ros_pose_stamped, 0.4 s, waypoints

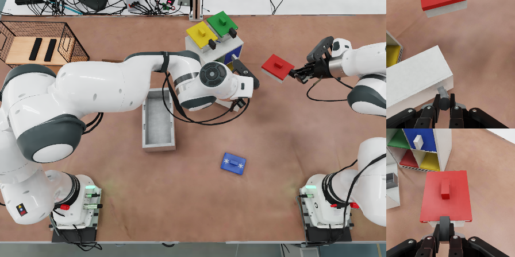R 463 -405 207, 38 42 -82, 74 -67 0, 17. L 351 -146 207, 27 -36 -89, -81 -59 -1, 18. Camera -90 27 1044, 34 0 -94, 0 -100 0
right_pose: {position: {x: 0.4629, y: -0.4047, z: 0.2070}, orientation: {x: -0.872, y: -0.388, z: -0.272, w: 0.121}}
right_gripper: {position: 0.0166}
left_pose: {position: {x: 0.3514, y: -0.1460, z: 0.2074}, orientation: {x: 0.867, y: -0.442, z: 0.207, w: 0.099}}
left_gripper: {position: 0.0180}

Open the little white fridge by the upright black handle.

right_pose: {position: {x: 0.4629, y: -0.4046, z: 0.2071}, orientation: {x: -0.872, y: -0.388, z: -0.272, w: 0.121}}
right_gripper: {position: 0.0002}
left_pose: {position: {x: 0.3191, y: -0.0732, z: 0.2076}, orientation: {x: 0.875, y: -0.444, z: 0.172, w: 0.087}}
left_gripper: {position: 0.0000}
